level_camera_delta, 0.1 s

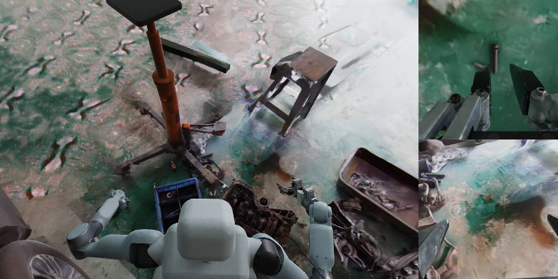R 468 1236 501, -27 58 77, 94 -3 35, 101. L -568 1560 432, -13 98 12, 64 -1 77, 21. Camera 1631, 1 84 54, 100 -1 0

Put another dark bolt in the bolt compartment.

L498536499499500500501
